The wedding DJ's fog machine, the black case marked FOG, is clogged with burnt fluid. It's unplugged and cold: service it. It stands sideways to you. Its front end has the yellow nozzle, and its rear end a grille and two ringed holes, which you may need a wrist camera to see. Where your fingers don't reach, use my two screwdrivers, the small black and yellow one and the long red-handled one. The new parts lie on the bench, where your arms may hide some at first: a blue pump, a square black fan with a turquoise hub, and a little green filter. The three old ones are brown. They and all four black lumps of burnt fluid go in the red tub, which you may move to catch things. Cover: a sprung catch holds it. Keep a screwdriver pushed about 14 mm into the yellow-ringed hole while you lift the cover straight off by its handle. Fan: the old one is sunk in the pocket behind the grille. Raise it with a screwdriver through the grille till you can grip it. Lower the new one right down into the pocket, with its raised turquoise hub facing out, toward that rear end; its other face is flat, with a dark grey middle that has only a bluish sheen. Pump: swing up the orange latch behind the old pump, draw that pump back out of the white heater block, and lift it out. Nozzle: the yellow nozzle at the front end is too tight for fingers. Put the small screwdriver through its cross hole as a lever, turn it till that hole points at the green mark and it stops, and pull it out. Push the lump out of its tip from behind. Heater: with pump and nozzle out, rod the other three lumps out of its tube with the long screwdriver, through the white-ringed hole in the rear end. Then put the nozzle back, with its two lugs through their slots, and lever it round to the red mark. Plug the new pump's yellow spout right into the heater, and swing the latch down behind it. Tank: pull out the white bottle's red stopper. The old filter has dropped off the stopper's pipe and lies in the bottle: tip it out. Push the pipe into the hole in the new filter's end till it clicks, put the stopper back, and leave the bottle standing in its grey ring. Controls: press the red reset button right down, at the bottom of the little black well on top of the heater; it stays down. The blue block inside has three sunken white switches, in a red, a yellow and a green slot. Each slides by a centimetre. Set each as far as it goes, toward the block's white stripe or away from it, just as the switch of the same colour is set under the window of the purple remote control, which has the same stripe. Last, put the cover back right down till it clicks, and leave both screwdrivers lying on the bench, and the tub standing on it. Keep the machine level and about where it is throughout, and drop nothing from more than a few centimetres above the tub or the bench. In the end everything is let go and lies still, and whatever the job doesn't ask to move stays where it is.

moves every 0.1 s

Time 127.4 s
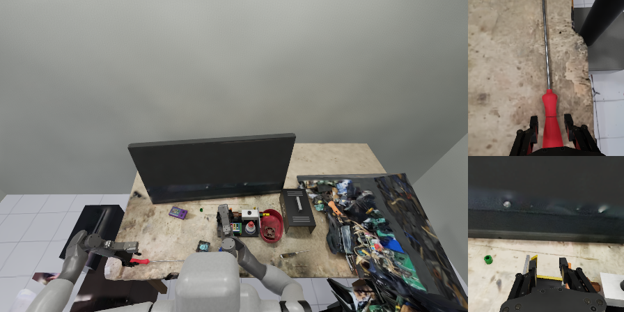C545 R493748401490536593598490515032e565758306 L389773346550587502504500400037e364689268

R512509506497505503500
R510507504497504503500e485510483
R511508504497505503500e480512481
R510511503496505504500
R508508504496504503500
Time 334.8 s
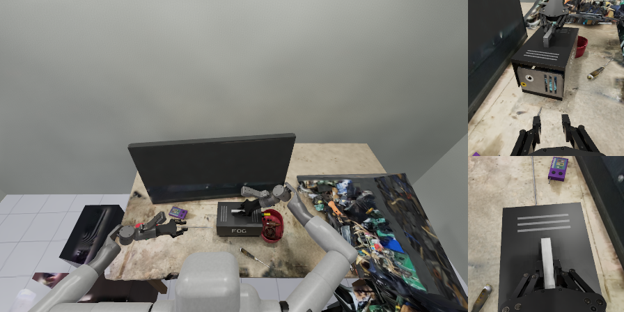C545 R510745394423564502502500600014e603699325 L448744376589533532534500406030e364696282

hold
R502502500
R503504500
R504506500
R503506500499500499490
R502506500
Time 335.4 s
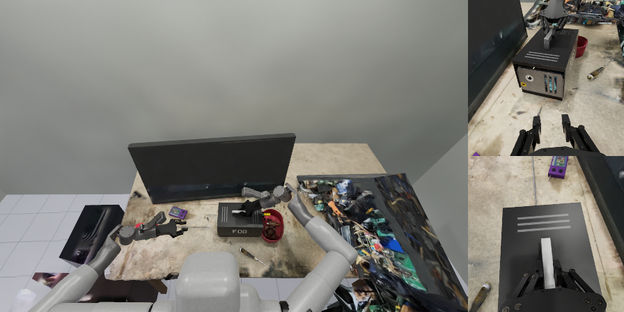C545 R511747394423564501502500600014e603699325 L448744376589533532534500406029e364696282

R501506500
R500505500
R500502500
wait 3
R499501500
R499502500
R499505500
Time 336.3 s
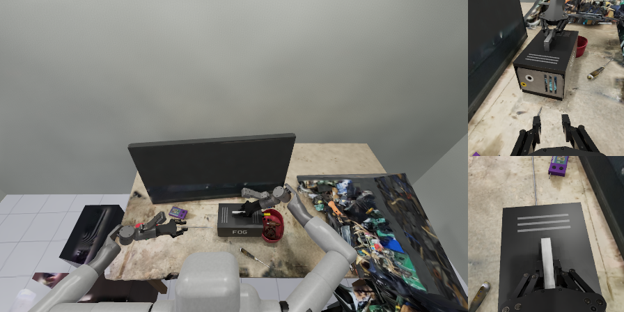C545 R511748394423564501501500600014e603700325 L448744376589533532534500406029e364696282

R500508500
R500510500
R501510501
R500510500
R500509500
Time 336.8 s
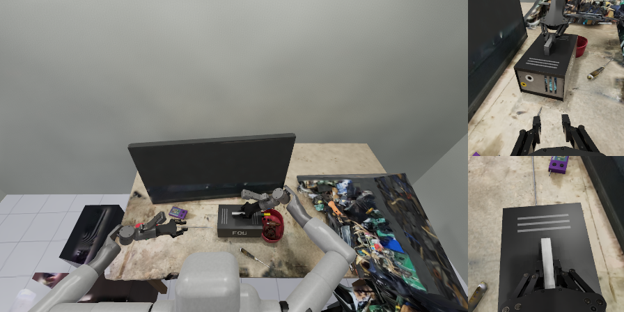C545 R511752394423564501501500600014e602701325 L448744376589533532534500406030e364696282

R501507500
R501507500
R501507500
R501507500
R501503499
R501499499
R501495499
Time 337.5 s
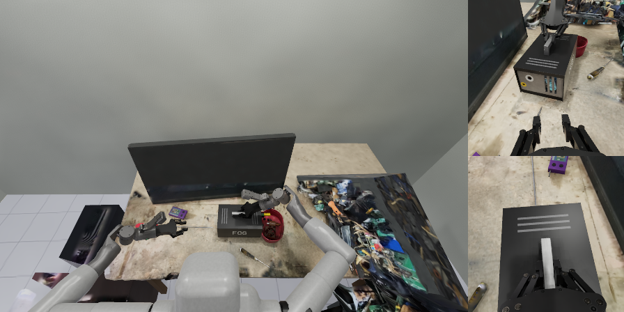C545 R511752394423564501502500600014e602701325 L448744376589533532534500406030e364696282

R501492499
R500493500
R500494500
R500494500
R500494500
R500494500
R500494500
R500494500
R500494500
R500494500
R500494500
R500494500
R500494500
R500494500
R500498500
R501501500
R501501500500500500527
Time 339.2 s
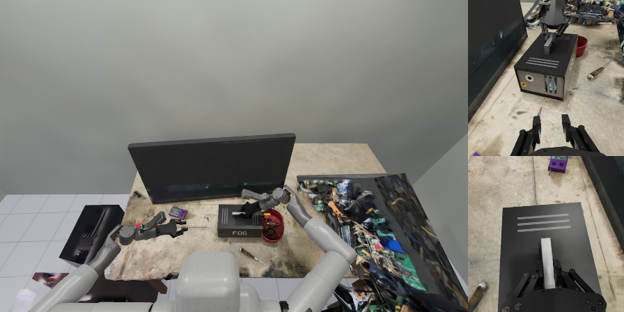C545 R511751394424565501502500600016e602701325 L448744376589533532534500406030e364696282

R500500500500500500527
R500500500500500500522
R500501499500500500506
R504493499
R507486499
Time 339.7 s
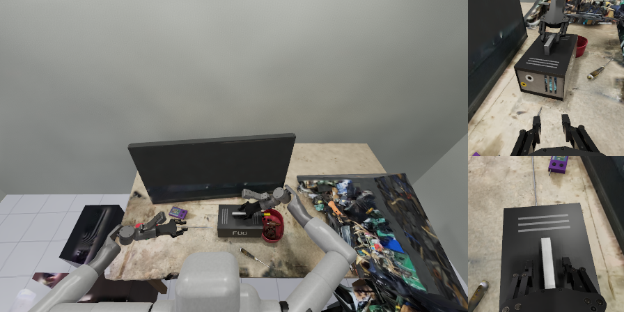C545 R512750394424564501502500600040e603700324 L448744376589533532534500406030e364696282

R513481499500504498500
R518480498500507496500
R523478498500509494500
R525477497500511494500
R515486498501506496500
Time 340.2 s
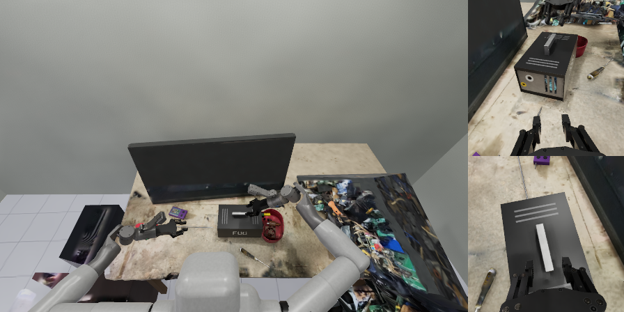C545 R522740394430570511516500599040e609695318 L448744376589533532534500406030e364696282

R504495499
hold
R500501498
R500502498
R500502499
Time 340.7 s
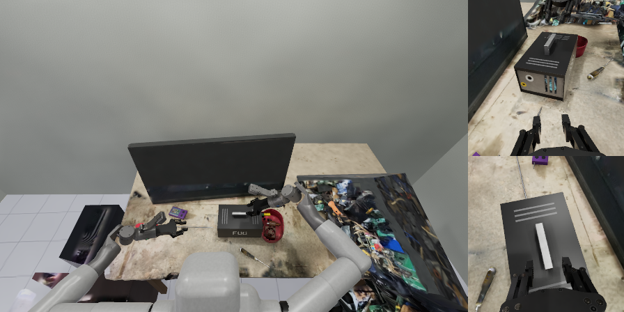C545 R522739393430571512516499599040e609694317 L448744376589533532534500406030e364696282

hold
hold
hold
hold
hold
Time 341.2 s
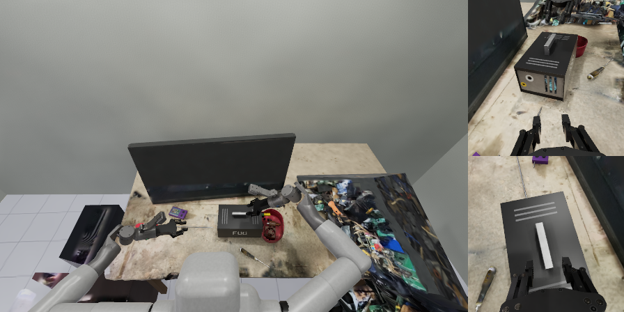C545 R522739393430571511516499599040e609694317 L448744376589533532534500406030e364696282

hold
hold
hold
hold
hold
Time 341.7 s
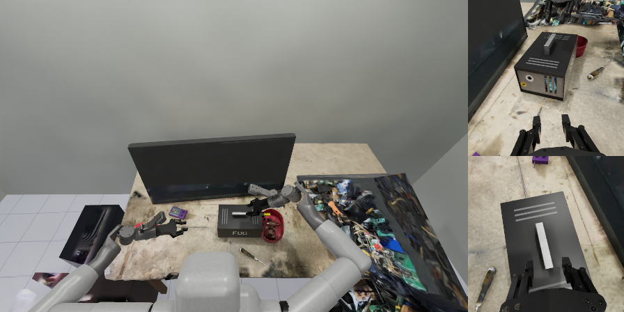C545 R522739393430571511516499599040e609694317 L448744376589533532534500406030e364696282

done
